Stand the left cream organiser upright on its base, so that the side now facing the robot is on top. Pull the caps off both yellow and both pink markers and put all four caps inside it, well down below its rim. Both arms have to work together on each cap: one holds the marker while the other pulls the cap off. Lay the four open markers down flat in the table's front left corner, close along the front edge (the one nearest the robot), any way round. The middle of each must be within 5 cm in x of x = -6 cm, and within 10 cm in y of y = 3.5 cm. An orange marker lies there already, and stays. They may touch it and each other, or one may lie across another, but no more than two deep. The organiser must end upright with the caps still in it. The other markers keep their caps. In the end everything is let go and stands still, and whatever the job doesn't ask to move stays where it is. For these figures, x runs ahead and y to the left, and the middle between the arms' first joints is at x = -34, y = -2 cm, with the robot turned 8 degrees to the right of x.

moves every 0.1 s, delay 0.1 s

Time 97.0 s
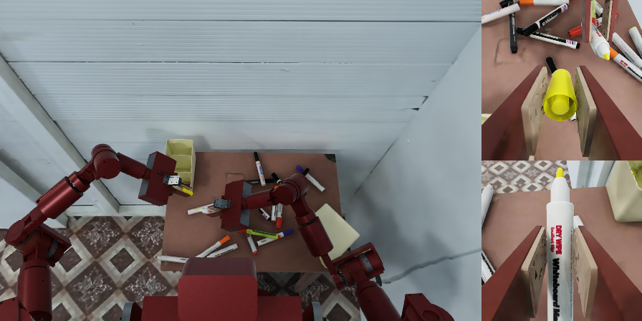C564 R476796346428569504507501600015e571778295 L460785360568573492487501401016e363745315

R494504490500495495490 L494503510503498511490
R494505490500495495490 L494503510503498511490
R493505490500495494490 L493504510503498511490
R493504490500494494490 L493503510503499511490
R493504490500494495490 L493504509502498512490
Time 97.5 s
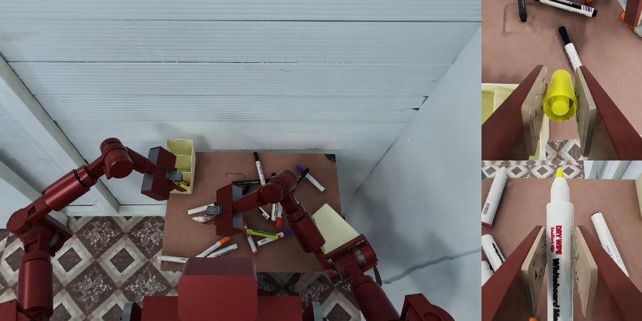C564 R473799340435576497496501600015e567775298 L457787365551586498490504401016e367738321

R493504490501495495490 L493503510502498512490
R493505490501495494490 L493503510503499511490
R494505490501494494490 L494503510503498511490
R494504490501494495490 L494504510502498511490
R493504490501495495490 L493503510502499511490
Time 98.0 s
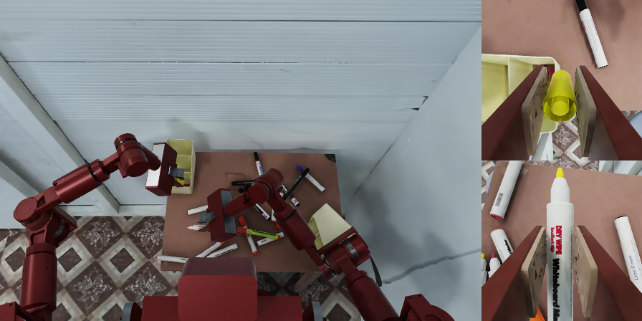C564 R470801335444582491486501599015e561771300 L453789370532595503492506400016e374731325

R493504490501495495490 L493503509502499511490
R494504490501494495490 L493503509502498512490e519495506
R494505490501494494490 L494503509502498512490e520496505
R493505490501495494490 L495505509502499510490
R493504490501495495490 L494505509502499510490
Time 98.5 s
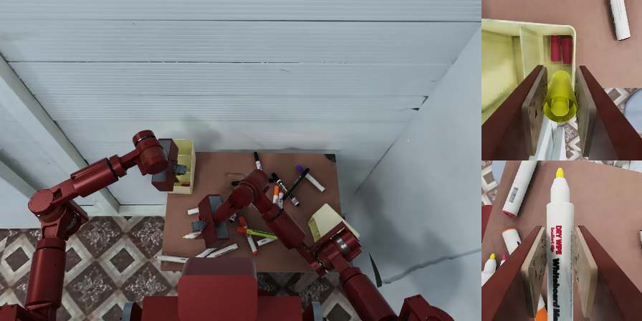C564 R466804329454588488476501597015e555767302 L449792375511599507493508401016e383728328

R494504490502494495490 L495507507502499508490
R494504491502495495490 L497509505501499506490
R493505491502495495490 L498511502500500503490
R494506491502495495490 L500511500
R495508492501496496490 L500512500
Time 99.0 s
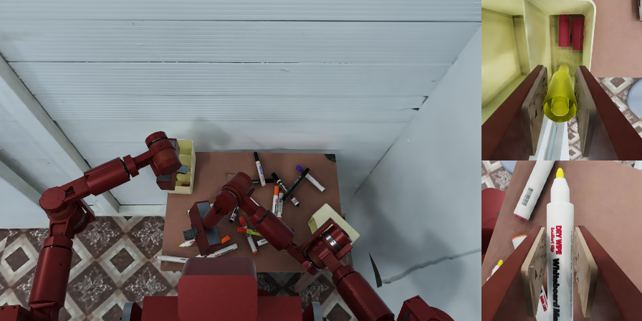C564 R463807324464592487467501594015e549764301 L447796377501600509493509401016e389727329

R496509493501496497490e488499492 L500512500
R497511495501497498490e490501491 L500512500
R497512497500499498490 L500512501
R499512498 L500512501
R500512500 L500512500
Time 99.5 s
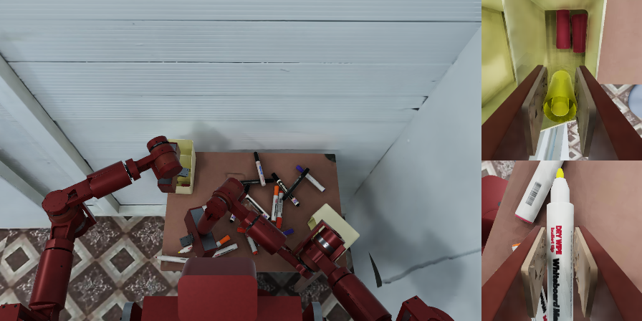C564 R462813323468594486463501593015e546763299 L447803378501600509494509401016e389731328

R500512500 L500512500
R499512499 L500512501
R500510500 L500512501
R500507500e498504493 L500512501
R500504500e497503494 L500508501
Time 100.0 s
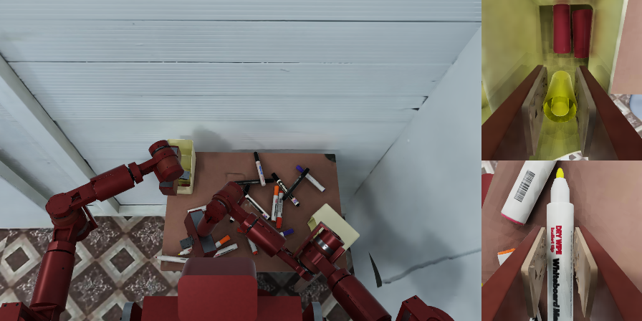C564 R462819322469594486463501593015e546764298 L447809378501600509494509401016e390733327

R500502500 L500504500
R500501500500500500514 L500501500501500501514
R500500500500500500505
L500500500500500500496
L500500500500500500492
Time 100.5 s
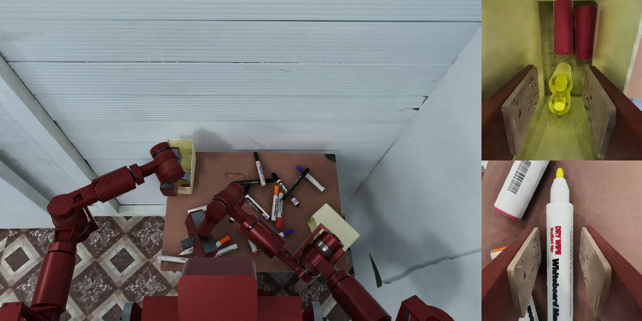C564 R462819322469594486463501593021e545765297 L447810378501600510493510401022e390734327

hold
hold
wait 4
R500494500 L501497500
R500488500 L500494500
R500486500 L500494500
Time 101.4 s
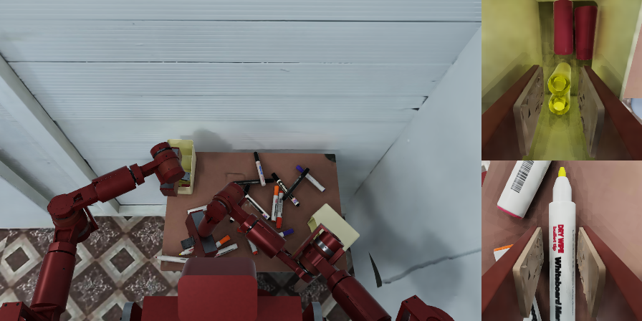C564 R462817322469594486463502593020e545764298 L447809378500600510493510401020e390734327

R499486500 L500494500
R500487500 L500493499
R500490500 L500495500
R501490500 L500495500
R502487501 L499493499
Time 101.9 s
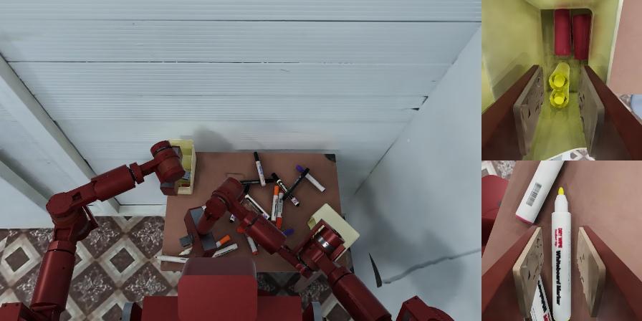C564 R462811322469594486463502593020e545762300 L448806378501600510493510401020e390732328

R502487501 L500493499
R502487500 L500494500
R502486500 L500493500
R501491501 L500495500
R506494501e501503498 L499495500
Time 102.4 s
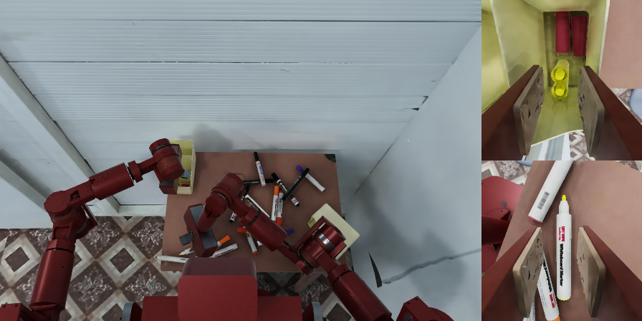C564 R463804322469594486463501593020e546761302 L448803377501600510493510401020e390731328

R510493501e504505498 L499494499
R511492501 L500494499
R511492502 L500494500
R511492502 L499493500
R508494501 L500495500
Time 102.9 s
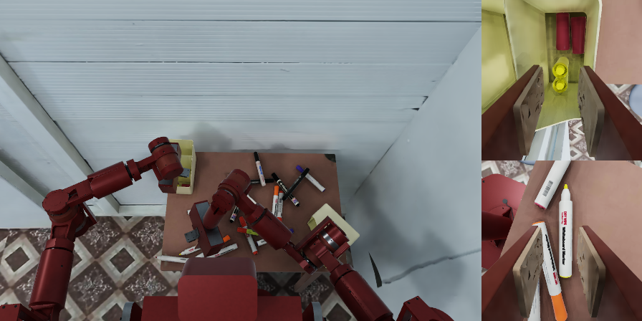C564 R468800323469594486463501593020e548761303 L448800377501600510493510401020e389729329

R508495502 L500495500
R510493502 L500494499
R512493502 L500493499
R512493502e504504498 L499493500
R512492502e503504498 L499493500
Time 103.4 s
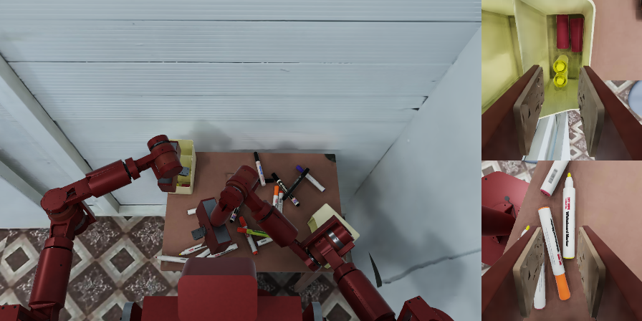C564 R474796324469594486463501593020e551762304 L448797377501600510493510401020e389728329

R508495501 L500496500
R508495501 L500495500
R511493501 L500494499
R512492502 L500493499e500501500
R512493502 L500493500
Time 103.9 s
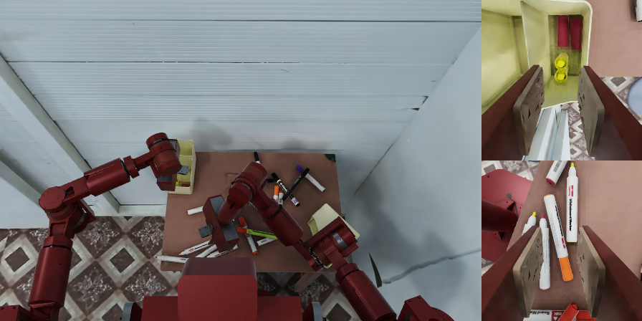C564 R479792325469594486463501593020e553763304 L447793377501600510493510401020e389726329

R512493502 L500494500
R508495502 L500495500
R508494501 L500495500
R511493501 L500494500
R512493502 L500493500
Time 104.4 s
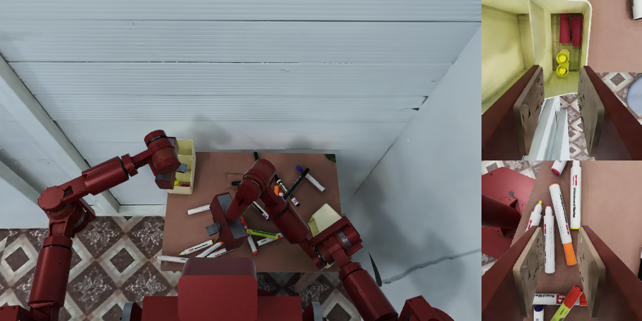C564 R484789325469594486463502593020e556763306 L447791377500600510493510401020e388726329

R512493502e502502499 L500493500
R512492502e501502498 L500493500
R507494501 L500495500
R508495501500500500505 L500495500
R511493502500500500505 L500494500
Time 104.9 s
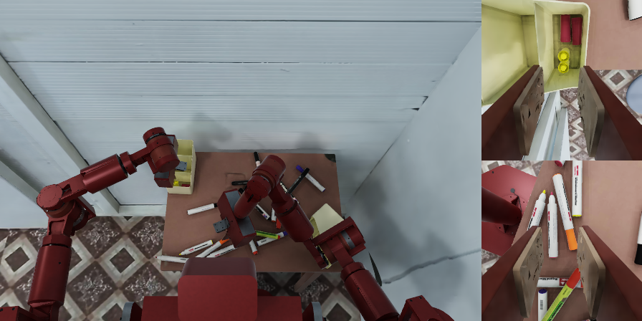C564 R490785326469594486463501593023e557763306 L447787377500600510493510401020e388724330

R512492502 L500493500
R512493502 L500493500
R511493502 L500493500
R508494501 L500495500
R508494501500500500508 L500495500500500500507
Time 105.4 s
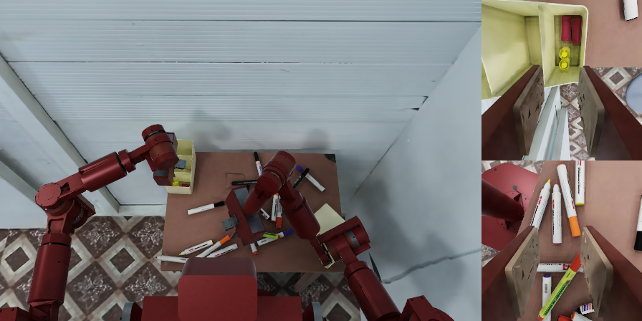C564 R495782327469594486463502593024e560763308 L447784377500600510493510401020e388722330

R510494502500500500508 L500495500500500500507
R510494502 L500494500
R509494501 L500495500
R508495501 L500495500
R507495501 L500496500
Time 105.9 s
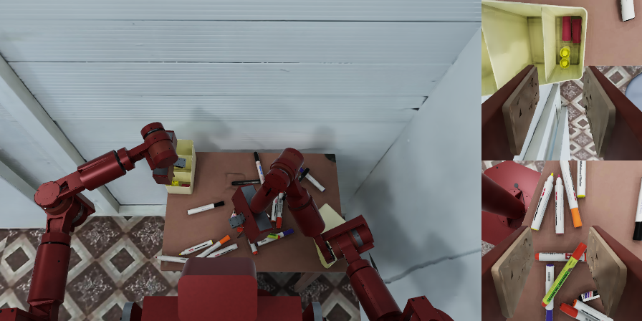C564 R500779327469594486463501593032e562762309 L447781377500600510493510401027e388721330

R507496501 L500496500
R505497501 L500497500
R504497501500500500507 L500497500500500500513
R505497501500500500507 L500498500500500500513
R505497501 L500498500
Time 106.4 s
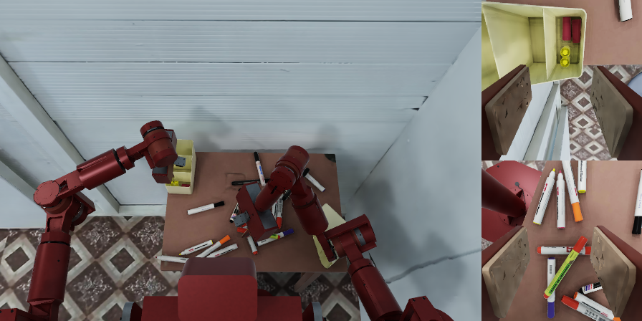C564 R503777328469594486463501593039e564762310 L447780377500600510493510401040e388720331

R504497501 L500497500
R504497500 L500497500
R504498500
R503498501 L499499500
R502498501 L500498500
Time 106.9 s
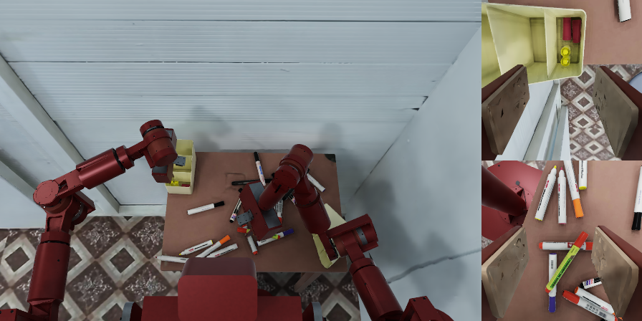C564 R505775328469594486463501593039e564761311 L447779377500600510493510401040e388719331

R502499500
R502499500 L500499500
R502499500 L499499500
R502499500 L500499500
R502499501 L500499500
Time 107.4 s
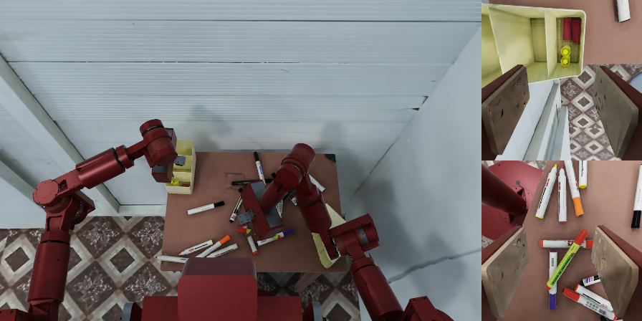C564 R506775328469594486463501593039e565761311 L447778377501600510493510401040e389719331

R502499501 L499498500
R503498500
R503498500 L500499500
R502499500 L500499500
R502499500 L500498500
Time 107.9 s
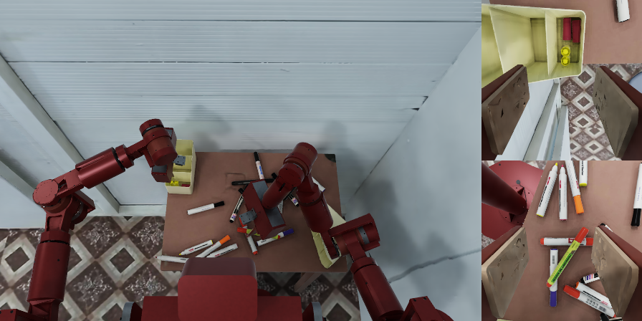C564 R507774328469594486463501593039e565761312 L447778377501600510493510401040e389719331

R502499501
hold
hold
hold
hold
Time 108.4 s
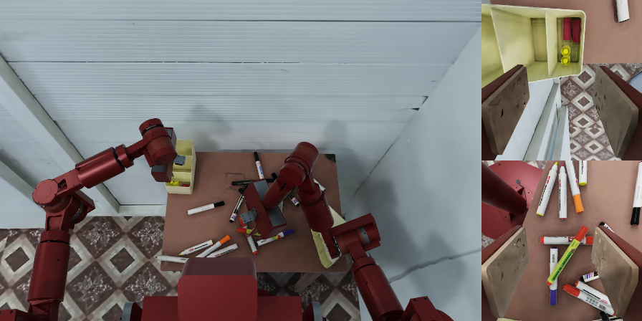C564 R508774329469594486463501593039e566761312 L447777377501600510493510401040e389718331

hold
hold
hold
hold
hold
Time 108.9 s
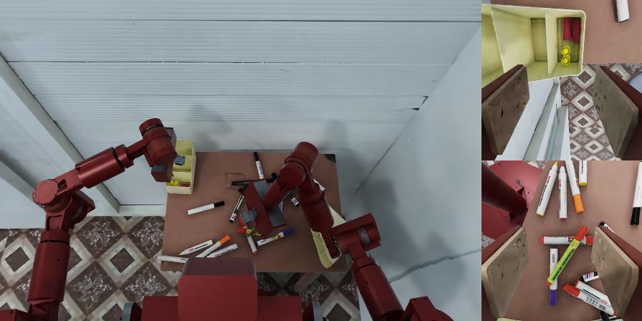C564 R508774329469594486463501593039e566761312 L447777377500600510493510401040e389718331

hold
hold
hold
hold
hold
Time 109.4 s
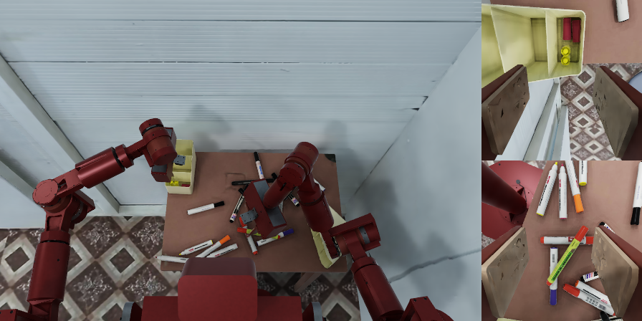C564 R508774329469594486463501593039e566761312 L447777377500600510493510401040e389718331

done
